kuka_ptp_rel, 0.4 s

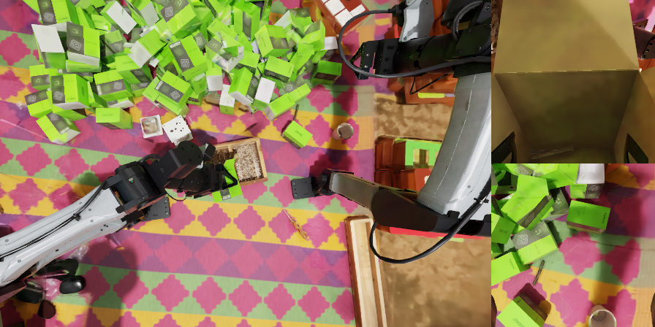R joints -13 78 97 -82 -7 -11, 282 -356 299, 47 1 -88, -1 -100 -1, 98. L joints -64 63 40 -29 31 -77, 50 17 142, -22 -71 -67, 14 -70 70, 68. Camera 52 -1 720, 8 -8 -99, -13 -99 7

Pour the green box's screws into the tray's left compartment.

R: GRIP(98.1)
L: PTP_REL {A1 8.80, A2 5.08, A3 0.92, A4 -1.08, A5 14.58, A6 -0.43}
L: GRIP(65.5)
